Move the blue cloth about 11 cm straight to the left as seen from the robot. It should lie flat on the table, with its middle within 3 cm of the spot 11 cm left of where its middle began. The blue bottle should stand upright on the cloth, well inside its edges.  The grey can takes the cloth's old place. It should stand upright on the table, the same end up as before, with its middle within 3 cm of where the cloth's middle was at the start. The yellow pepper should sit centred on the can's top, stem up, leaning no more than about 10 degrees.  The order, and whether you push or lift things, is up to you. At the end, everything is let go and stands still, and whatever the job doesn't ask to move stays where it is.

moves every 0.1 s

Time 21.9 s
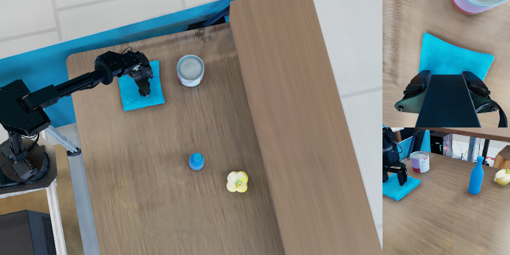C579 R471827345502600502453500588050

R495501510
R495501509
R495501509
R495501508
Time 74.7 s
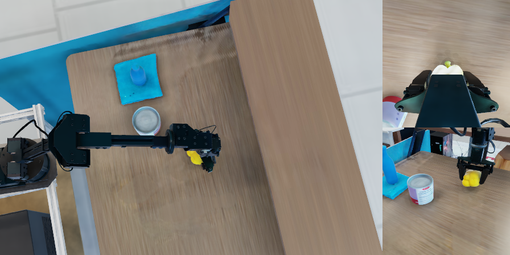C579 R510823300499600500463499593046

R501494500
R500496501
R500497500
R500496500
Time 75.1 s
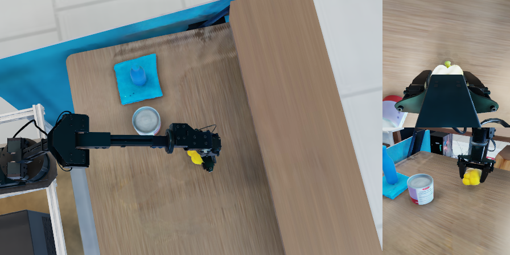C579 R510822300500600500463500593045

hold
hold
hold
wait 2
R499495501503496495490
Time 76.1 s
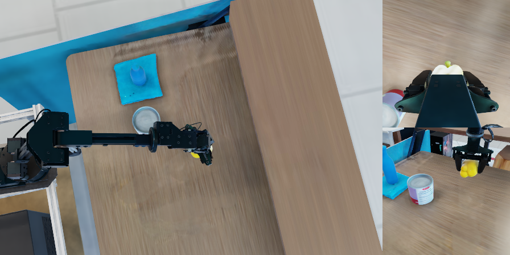C579 R509815304519598511448501586045

R494485502508491487490
R493486500509491488490
R493487500509491488490
R492488501509492488490
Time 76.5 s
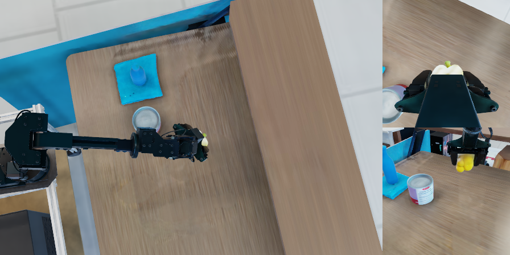C579 R506809306532591528435500576045

R491490502510492488490
R490490502511492489490
R490492502511492490490
R490492502511492490490
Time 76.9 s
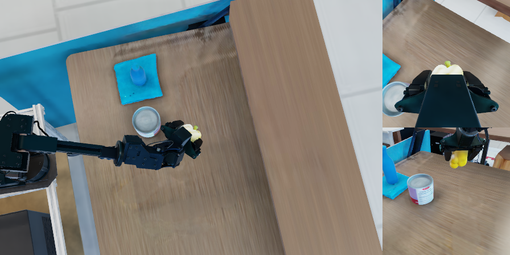C579 R502805309540578548424499565045

R489493503511492491490
R488495502511492491490
R487496503512492492490
R487497503513492493490
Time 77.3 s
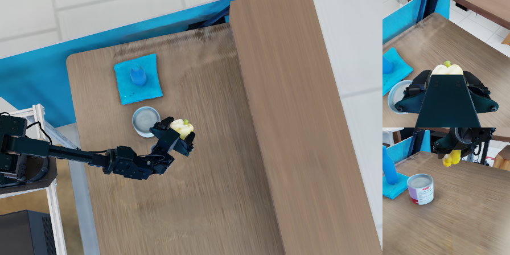C579 R497802312542565563417500556045

R487498503513492493490
R487499503513492494490
R487499504513492495490
R488500504514492495490
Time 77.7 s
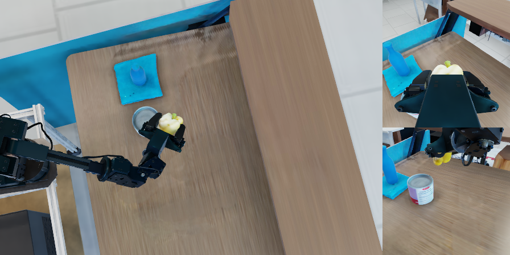C579 R491799315536545582408500540045

R487502504514492496490
R487503504514492497490
R488505504515491497490
R488505504515491498490
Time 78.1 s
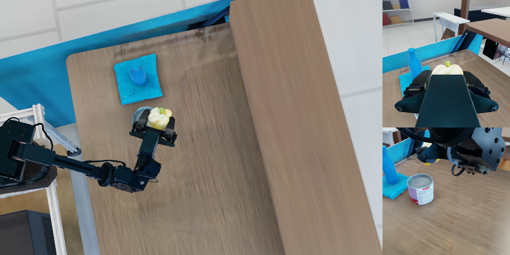C579 R484799318524525594403500525045

R488506504515492499490
R488506505514493499490
R489507505513493500490
R488511505508496500490
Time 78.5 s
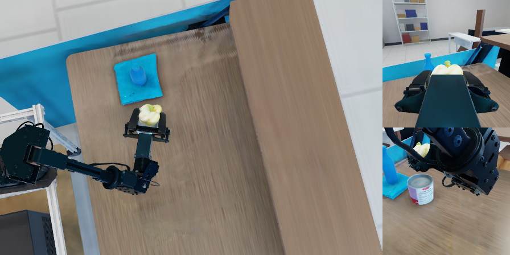C579 R479800320512507599401498512045

R490516505
R491514505
R495509503
R499509500
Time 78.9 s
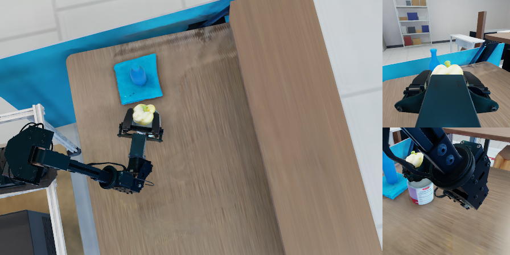C579 R476804321512505599401498512045

R501511499
R502512499
R501510499
R502510499
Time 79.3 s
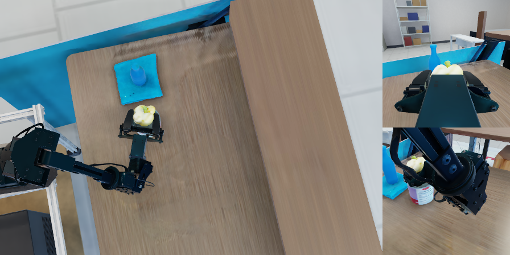C579 R476806321512504599401498512045

R502510499
R502511499
R501509499
R501505499
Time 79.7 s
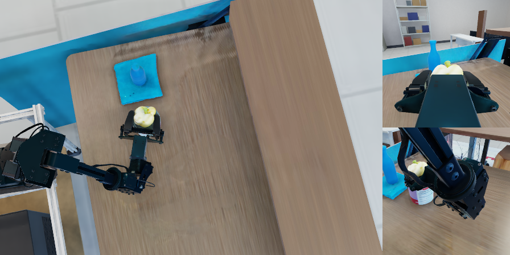C579 R476809321512504599401498512045

R501503499
R502503499
R502503499
R502503498
R501503499
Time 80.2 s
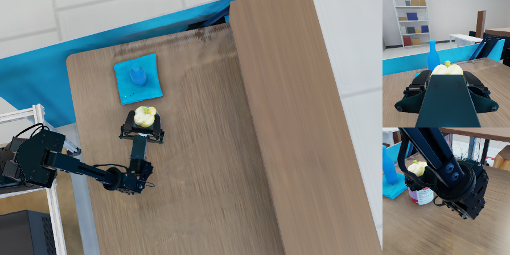C579 R476809321513504599401498513045

R500502500
hold
R500502500
hold
R500496500
R500491500
R500490502
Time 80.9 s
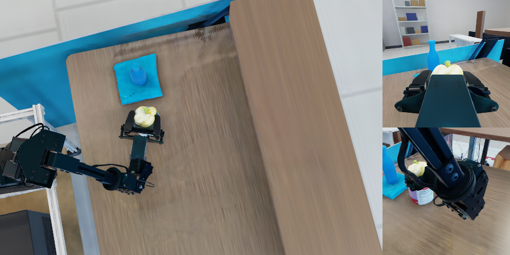C579 R476809321513504599401498513045

R501492504
R501492506
R500494508
R499498508
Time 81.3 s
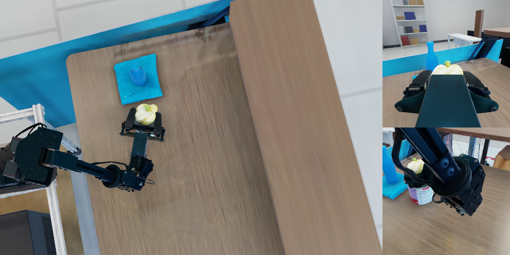C579 R477808322514505599401498514045

R499502506
R500503503
R500502502
R501500497
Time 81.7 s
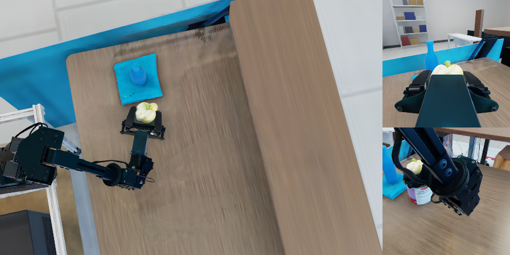C579 R477809323514505599401497514045

R502499494
R502498494
R501499495
R499500495
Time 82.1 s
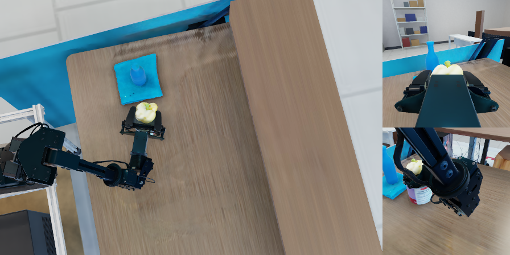C579 R476809323514503599401496514045

R499501494
R499501493
R498501493
R499501493
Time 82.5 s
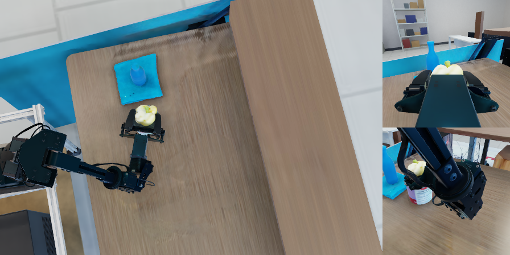C579 R476809322514503599401496514045

R499501495
R499501497
R499501497
R499501498
R499501497
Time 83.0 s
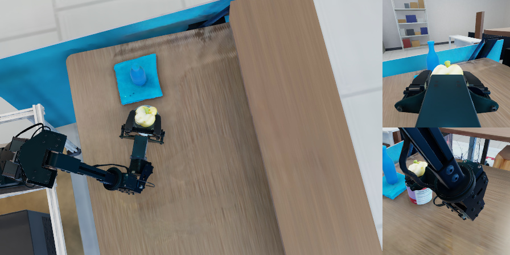C579 R476809321513503599401496513045

R499501498
hold
hold
hold
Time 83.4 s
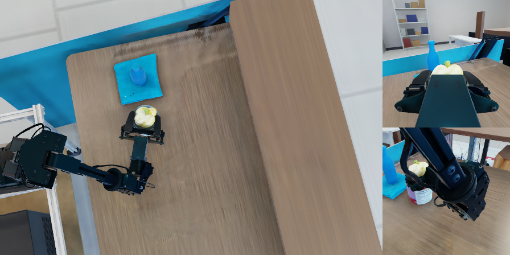C579 R476809321513503599401496513045

R498498504500500500509
R497497509
R499497511
R501498510
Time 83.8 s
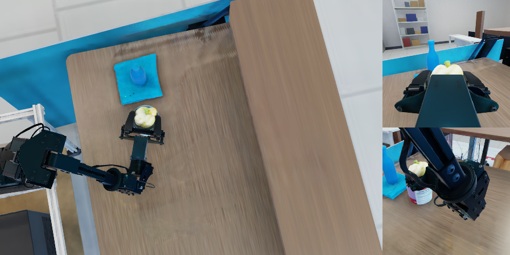C579 R476809321513504599401497513046

R501501507499501500509
R501503507
R500503504
R500503501
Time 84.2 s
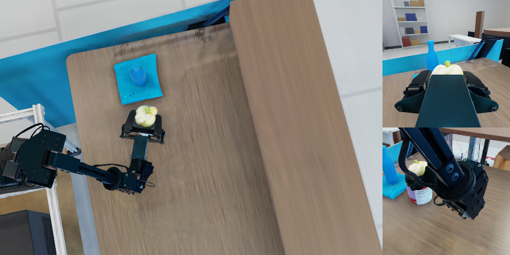C579 R477809321514504599401498514047

R502502499
R504501497
R504501498
R501502499
R500503498
R499503497
R499503496
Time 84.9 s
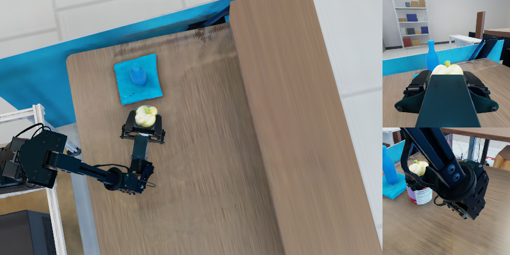C579 R476809321513503599401498513047

R499503495
R500503495
R500503496
R500503498
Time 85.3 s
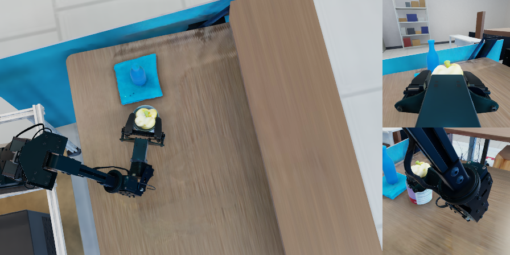C579 R476809319513503599401497513047

R500502499
R501502499
R501502500
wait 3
R500497501
R500492500
R498494506
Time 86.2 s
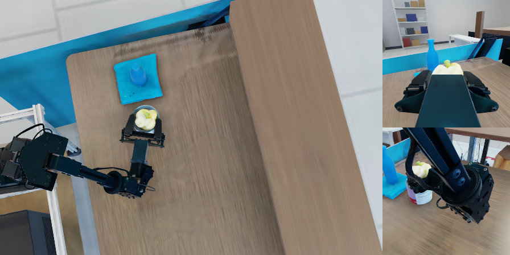C579 R476810319513504599401497513047

R496495512
R498495512
R499496510
R499499510
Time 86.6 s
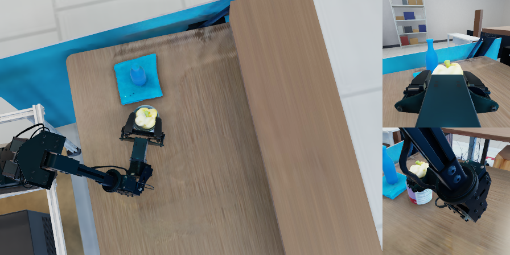C579 R477810320515505599401497515047

R498502509
R498501506
R499501505
R500501504
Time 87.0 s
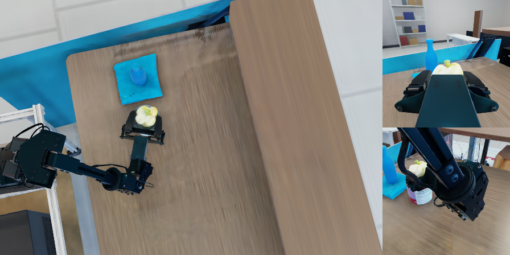C579 R477810321515504599401498515047

R500501502
R501500499
R501499497
R501499498
R500500499501500500514
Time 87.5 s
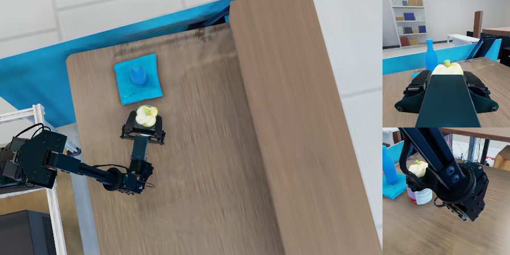C579 R477810321515504599401498515048

hold
R499500502
R500495502
R500495502
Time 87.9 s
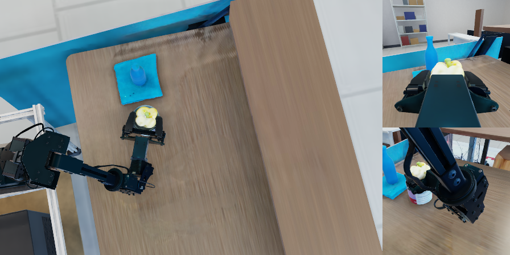C579 R477812321514505599401497514049

R500496501
R500496500
R500496500
R501498500
hold
R501496500
R502493500
R501494496
R500495493
R499494488
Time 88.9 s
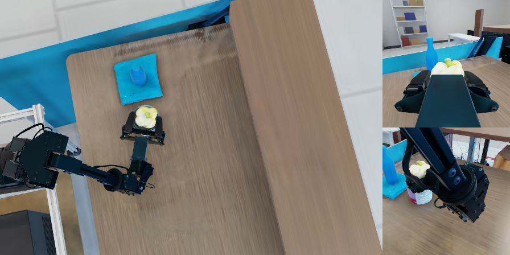C579 R476811320514504599401496514049

R497494484
R497489479
R498484475
R498475475
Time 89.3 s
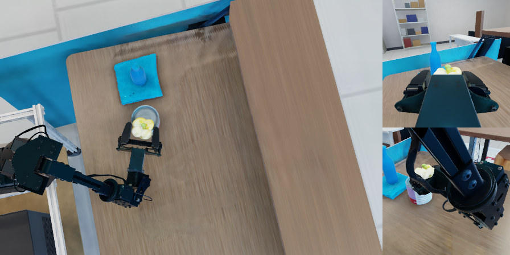C579 R475807313513504599401495513049

R498469477
R499480486
R500493494
hold
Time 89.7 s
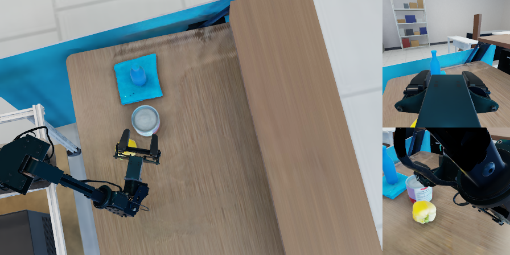C579 R475799308515504599401497515049

hold
hold
hold
hold
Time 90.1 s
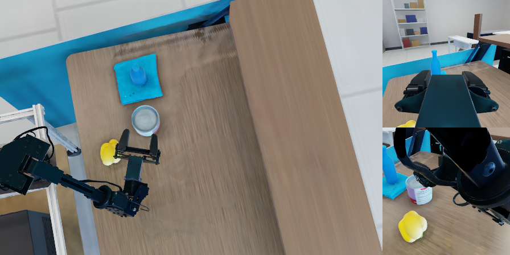C579 R475799308514504599401497514049

hold
hold
R493502489496494499490
R486505478493487498490
R484507471493488498480
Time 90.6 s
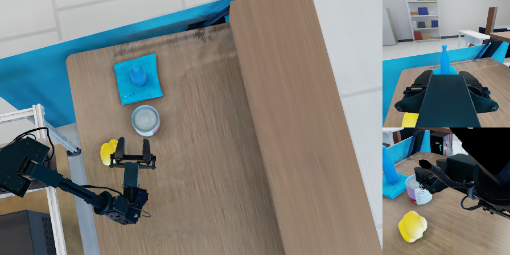C579 R470800302501511599400498501037

R484510469493491498484
R486509474496493498492
R487514477496492498488
R484522478494490497489
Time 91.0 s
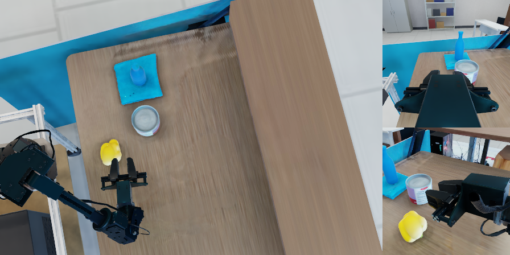C579 R463805292487521597401500486018

R487520482496492498494
R491524492497492499500
R492530500496490498500
R493530503496491498500
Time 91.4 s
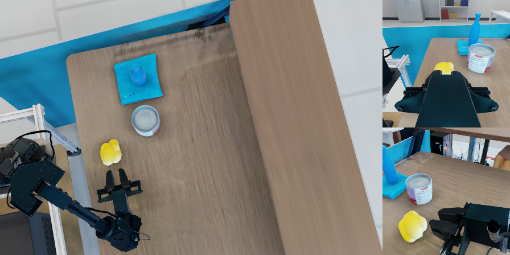C579 R459815287476527593403501475015

R496517503498495499500
R496509509499497499500
R495508515499497499500
R494507515499497499500
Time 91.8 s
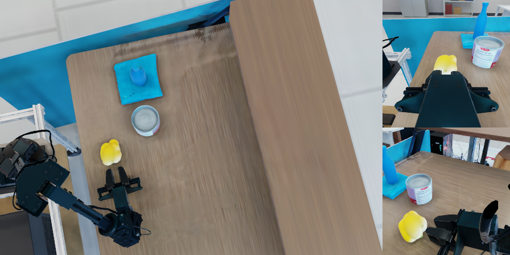C579 R458819290473530592404501472015

R496505511
R497503509
R497501510
R497501510
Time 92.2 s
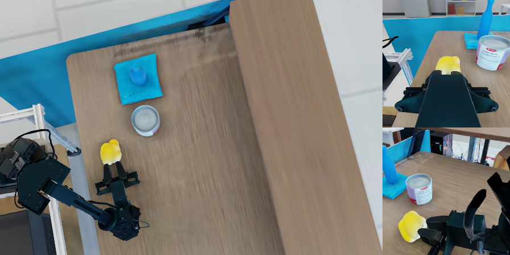C579 R456821293471530591405499470015

R498501509
R498501510
R498500510
R499499508
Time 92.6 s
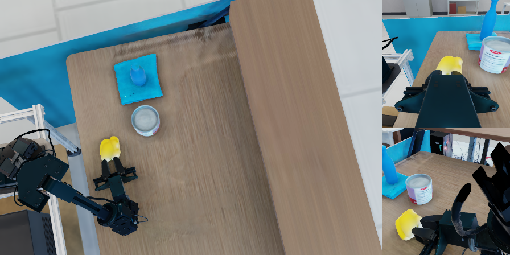C579 R455821295470530590405499469015

R501500505
R502500504
R501500503
R501500503
R501500503
R501500503
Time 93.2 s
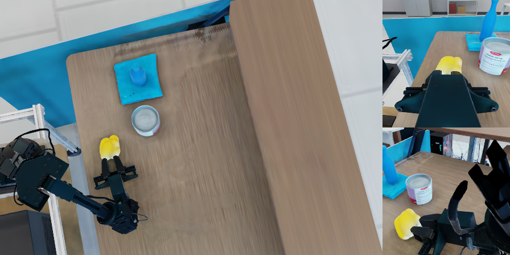C579 R455821296470530591405500469015

R501500502
hold
hold
hold
R499498503
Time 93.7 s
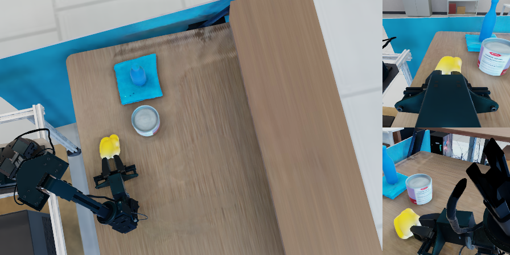C579 R455821296471530591405500469015

R498496506
R497495507
R497495507
R498495507
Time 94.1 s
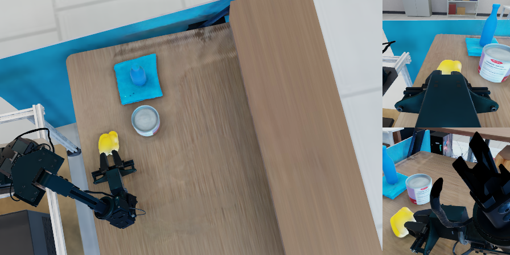C579 R454819299471530591405502469015

R498495507
R498496506
R498497505
R499498503
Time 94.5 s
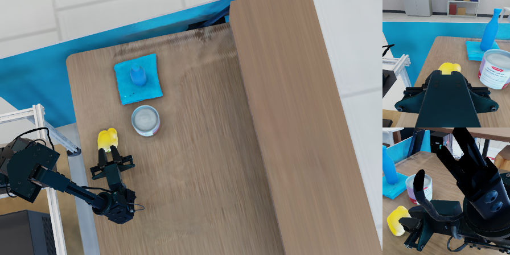C579 R453818301471530591405503468015

hold
hold
hold
R502503491
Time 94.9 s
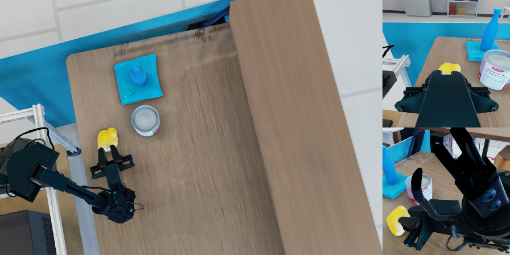C579 R453818301471530591405503469015

R505507482
R505512482
R502517484
R500516490
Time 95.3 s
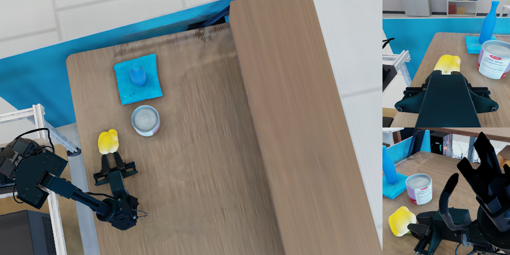C579 R455822298471529591405501469015

R500514494
R498509502
R495504508
R495501508
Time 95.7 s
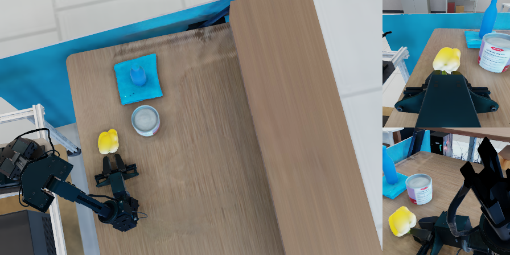C579 R455825298472530591405501470015

R495499507
R496497507
R497496507
R499498504
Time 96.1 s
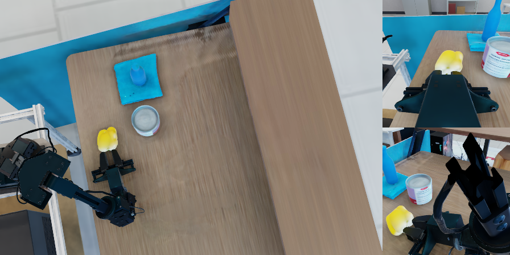C579 R453824300471530591405500470015

R499497504
R498496506
R498496507
R497496506
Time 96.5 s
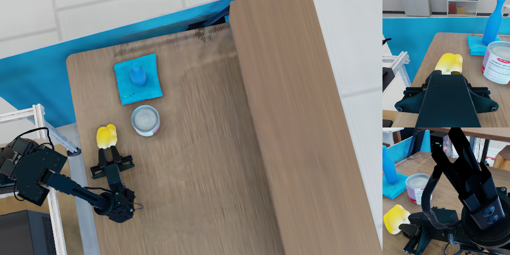C579 R453822302471530591405501469015

R498498504
hold
hold
hold
hold
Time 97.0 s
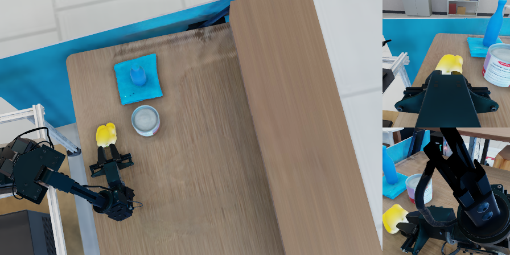C579 R452822303471530591405502469015

R502491495500500500491
R503483491500500500491
R501479499
R498480509
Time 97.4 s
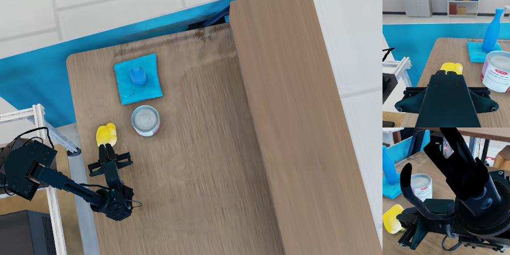C579 R453816303471531591405501469002

R497486515
R498493517
R497501516
R497507513
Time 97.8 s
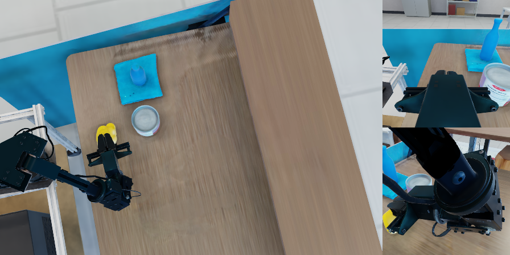C579 R452814309471531591405502469002

R498509509
R499510506
R499508504
R498508504
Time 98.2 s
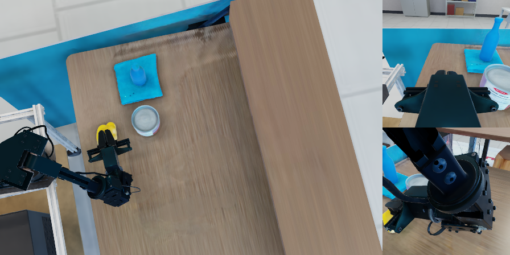C579 R452815311472530591405503470002

R497507507
R497506510
R496506511
R495506511
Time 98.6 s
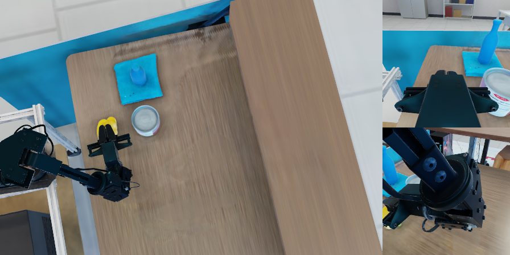C579 R452815314474529592404504472002

R495501508
R495497505
R500493495
R504490484
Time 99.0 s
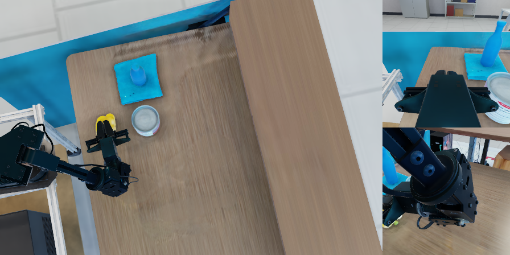C579 R451815316473529592404502471002

R504495481
R504500484
R502502487
R501502489
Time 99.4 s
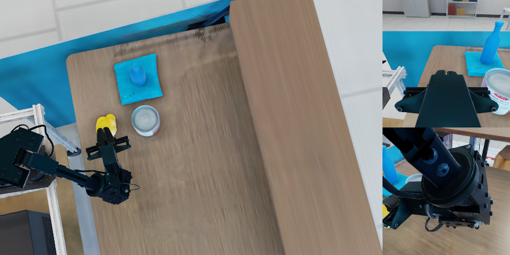C579 R452813311471530591405502469002

R500502489
R500502490
R501503490
R500503491
